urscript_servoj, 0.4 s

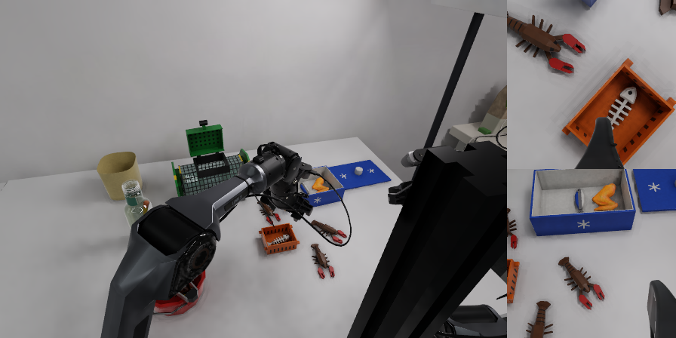R joints -13 39 -37 19 41 -21, 237 -292 242, 79 2 -61, 2 -100 0, 17. L joints -51 119 -107 7 62 -7, 337 -77 131, 28 -21 -94, -72 -69 -6, 59. Camera -143 116 650, 78 -18 -60, -22 -98 0
servoj([-0.2320, 0.6832, -0.6514, 0.3399, 0.7222, -0.3596]) # right
rq_move(212) # right
servoj([-0.8945, 2.0801, -1.8697, 0.1136, 1.0760, -0.1153]) # left
rq_move(105) # left

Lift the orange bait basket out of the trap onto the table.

rq_move(211) # right
servoj([-0.7118, 2.1085, -1.7724, -0.2770, 1.0823, 0.6997]) # left
rq_move(160) # left
